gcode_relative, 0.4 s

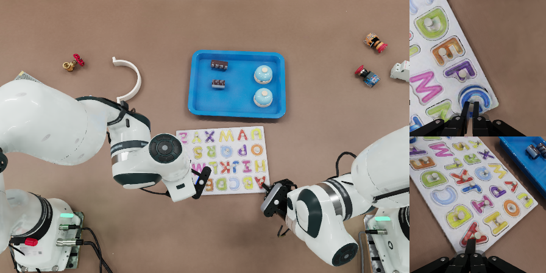R 107 -140 22, 59 35 -73, 77 -53 37, 0. L 117 129 28, 0 0 -100, -91 41 0, 9. Camera -110 23 1043, 35 3 -93, 1 -100 -3

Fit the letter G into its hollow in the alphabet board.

T1 G91 G1 X0.0 Y0.0 Z0.0 A0.0 B0.0 C0.0 S0.1
T2 G91 G1 X1.4 Y-4.9 Z-6.0 A0.0 B0.0 C0.0 S0.0
